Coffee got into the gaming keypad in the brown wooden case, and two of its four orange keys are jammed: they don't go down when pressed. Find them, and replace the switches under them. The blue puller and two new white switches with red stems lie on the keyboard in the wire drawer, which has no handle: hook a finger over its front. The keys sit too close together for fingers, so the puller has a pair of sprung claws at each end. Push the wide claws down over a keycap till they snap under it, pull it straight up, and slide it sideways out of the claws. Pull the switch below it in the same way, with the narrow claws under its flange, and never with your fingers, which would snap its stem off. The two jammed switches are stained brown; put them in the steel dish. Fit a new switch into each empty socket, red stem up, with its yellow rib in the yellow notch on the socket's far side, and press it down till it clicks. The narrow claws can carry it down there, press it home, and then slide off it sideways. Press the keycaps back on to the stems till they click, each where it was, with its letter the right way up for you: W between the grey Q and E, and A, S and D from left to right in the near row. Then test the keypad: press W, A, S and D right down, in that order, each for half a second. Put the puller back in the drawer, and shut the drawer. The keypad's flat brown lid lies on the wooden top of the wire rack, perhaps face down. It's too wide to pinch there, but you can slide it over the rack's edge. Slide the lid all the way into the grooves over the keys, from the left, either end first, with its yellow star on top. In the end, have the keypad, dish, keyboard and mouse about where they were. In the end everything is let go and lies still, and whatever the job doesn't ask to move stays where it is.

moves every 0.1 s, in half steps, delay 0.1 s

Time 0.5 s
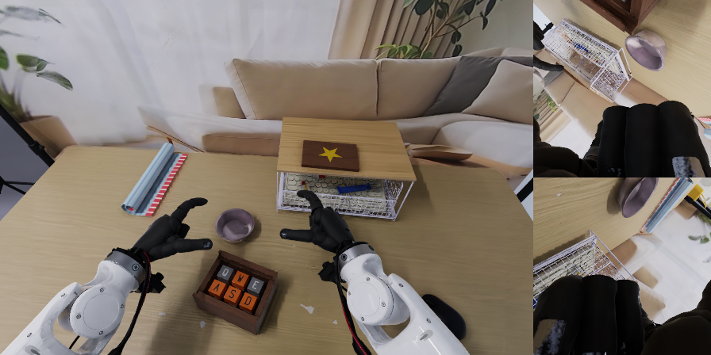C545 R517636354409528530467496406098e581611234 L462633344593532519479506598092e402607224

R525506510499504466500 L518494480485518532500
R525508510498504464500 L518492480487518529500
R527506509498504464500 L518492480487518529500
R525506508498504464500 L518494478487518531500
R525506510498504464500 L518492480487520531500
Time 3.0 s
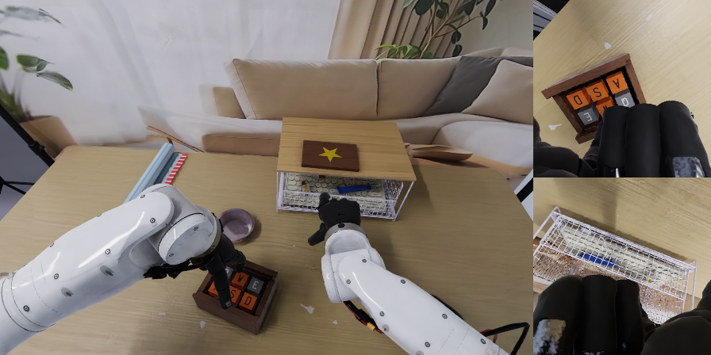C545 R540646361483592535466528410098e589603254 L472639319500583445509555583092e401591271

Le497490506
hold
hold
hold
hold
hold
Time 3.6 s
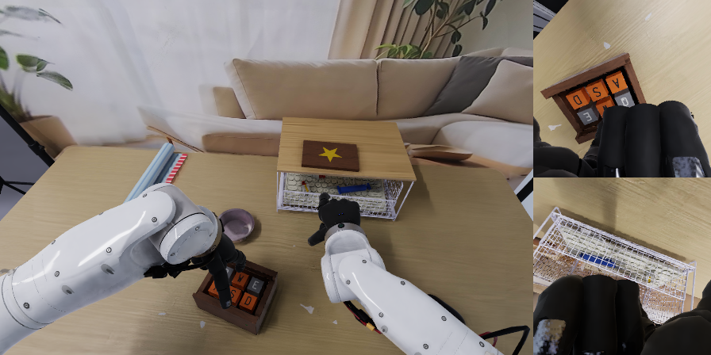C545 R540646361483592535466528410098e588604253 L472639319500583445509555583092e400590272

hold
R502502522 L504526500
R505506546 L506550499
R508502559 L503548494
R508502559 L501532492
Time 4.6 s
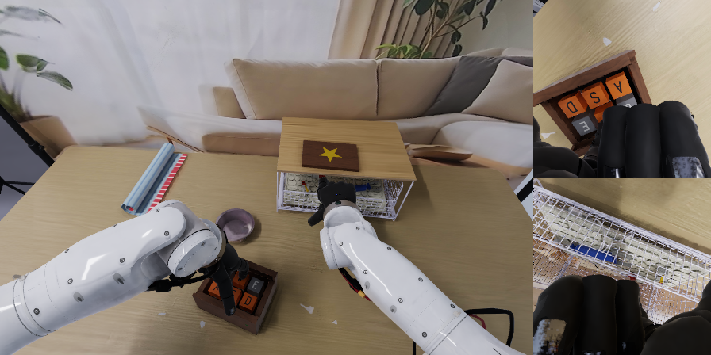C545 R542650378483592536466528410098e580604262 L473648319500584445510554583092e400591271

R500544500 L493510495
R499526490 L493510495
R498510478 L495510494
R497500474 L495510494e497490506
R499500474 L493510495e495490507
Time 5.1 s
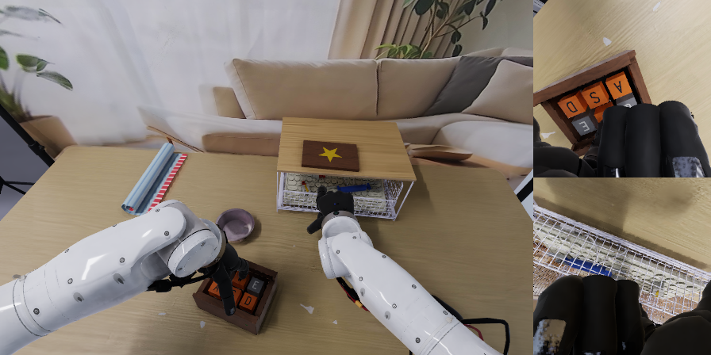C545 R542656376482592535466528410098e578606260 L473648319501584445509554583092e400590271

R495502452 L493510495
R493504432 L493510495
R492506420 L493510495
R492508418 L493510495
R492506418 L493510495
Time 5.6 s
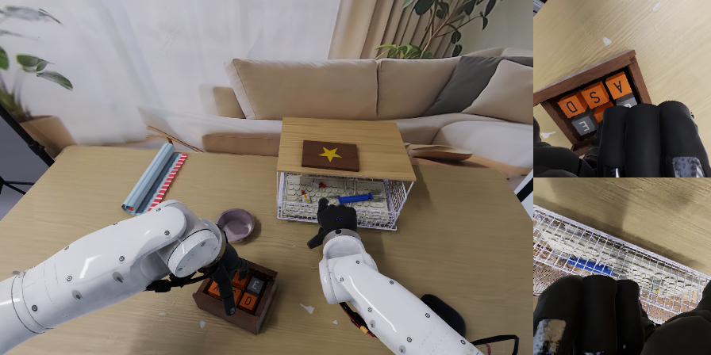C545 R541656361483592536466529411098e584607251 L473648319501584445510554583092e400589272

R490506421 L493510495
R493506450 L493510495
R493508448e502506460 L493510495
R494506436e503508447 L493510495e497490506
R493508448 L493510495e497490506
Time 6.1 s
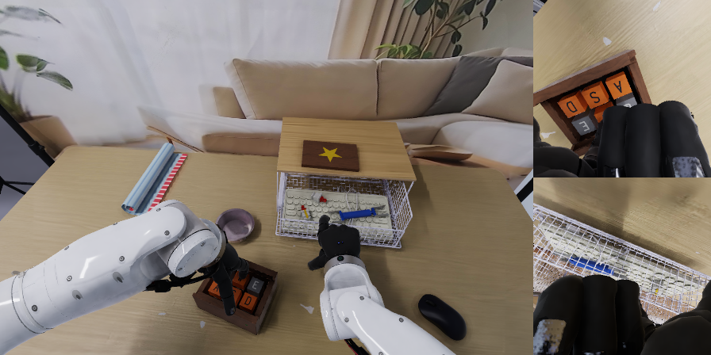C545 R540655348483591537466530411098e588607242 L473648319501584445510554583092e400589272

R494508456 L493510495
R495508454 L493510495
R495508454e496504460 L493510495
R496508462e490508461 L495510494
R497508474 L493510495
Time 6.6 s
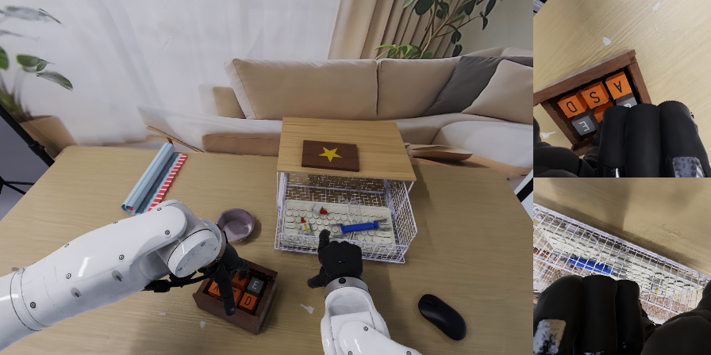C545 R539655338483591537466530411098e589607234 L473648319501584445510554583092e399588273

R498508478 L493510495
R498508478 L493510495
R498508478e487506473 L493510495
R498508478e485508471 L493510495
R496508478 L493510495
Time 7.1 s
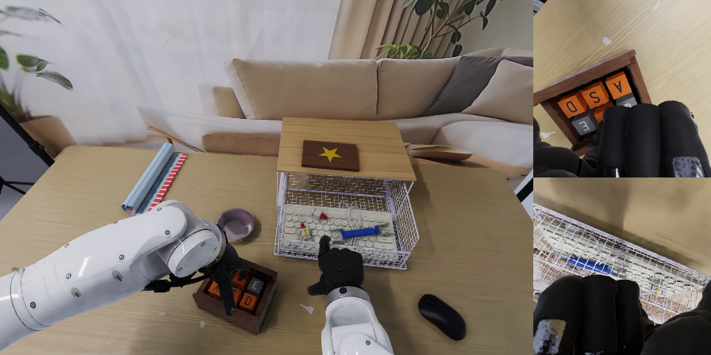C545 R539655334483591537466530411098e588608228 L473648319501584446510554583092e399588273

R498508478 L493510495
R498508482 L493510495e496492504
R499508488e490504485 L493510495e496492504
R499508492e489506487 L493510495
R497508492 L493510495
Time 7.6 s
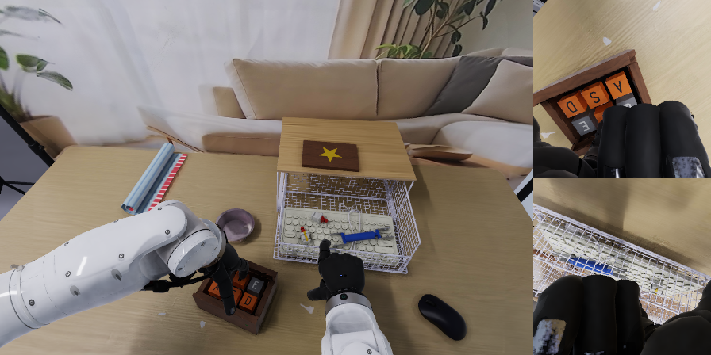C545 R538655332483591537466529411098e587608225 L473648319501584446510554583092e399586273

R499508494 L493510495
R499508494 L493510495
R499506494 L493510495
R499506494 L493510495
R499506494 L493510495
R499506494 L493510495
R500506496 L493510495
R500506496 L493510495
R500506496 L493510495
R500506496 L493510495
R500506496 L493494495
R500506496 L493478495
R500506496 L509480471
R500506496 L526488455
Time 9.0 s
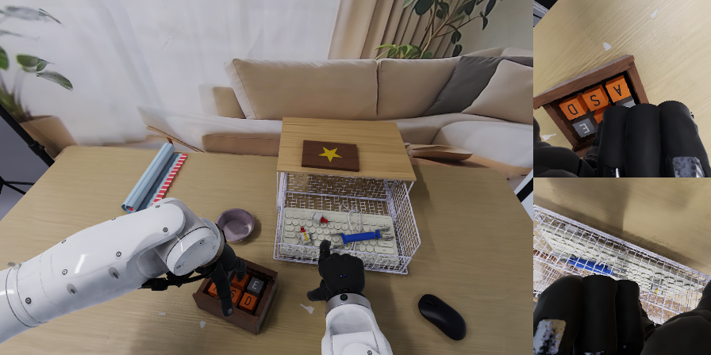C545 R538655332483591536466529411098e586609224 L472646318500583445508555583092e398586274

R500506496 L520500460
R500506496 L516502464
R500506496 L517500466
R500506496 L518500462e501494506
R500506496 L517500468e499490508
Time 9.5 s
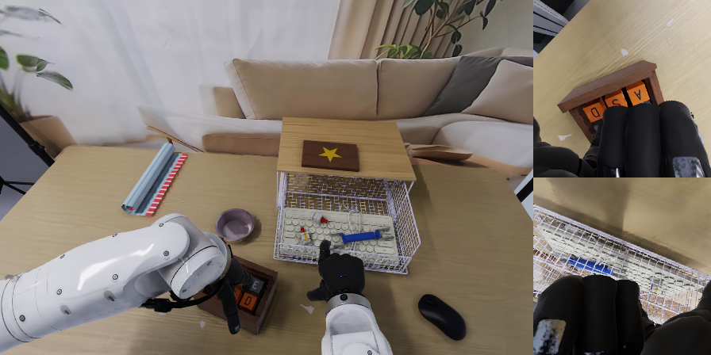C545 R538655332483591536466529411098e586609224 L477646308500583444508555583092e398586273

R500506496 L508500483
R500506496 L503506494
R500506496 L500512498
R500506496 L500514496
R500506496 L497516494
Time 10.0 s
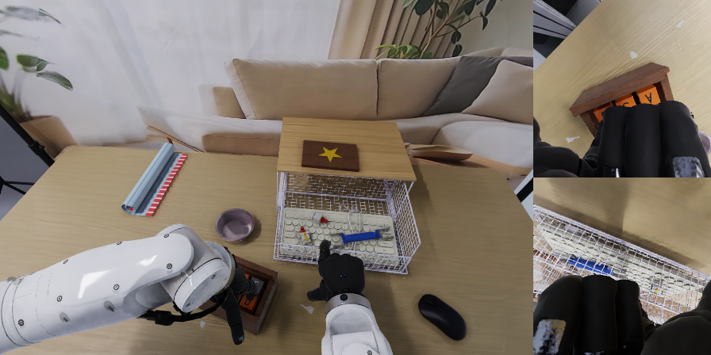C545 R538655332483591536466529411098e586609224 L478647306500583445509555583092e398586274

R500506496 L498516496
R500506496 L498516496e498494502
R500506496 L498510496e498494504
R500506496 L498504498
R500506496 L498504498
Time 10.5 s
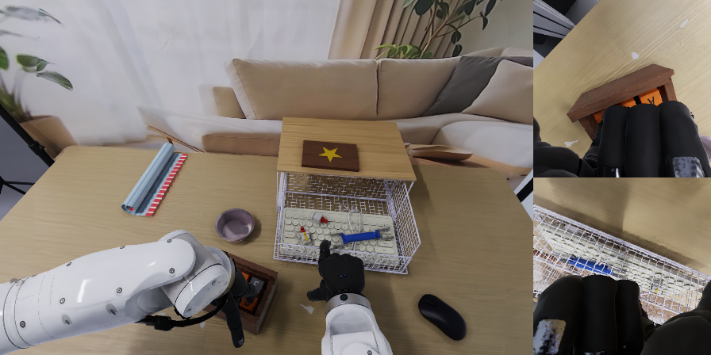C545 R538655332483591536466529411098e586609224 L478649306500584445509555583092e398585274

R500506496 L498504498
R500506496 L498502496
R500506496 L498502496
R500506496 L498502496
R500506496 L498502498
R500506496
R500506496
R500506496
R500506496
R500506496
R500506496 L500486498
R500506496 L500470498
R500506496 L485474510
R500506496 L470484523
R500506496 L478492520
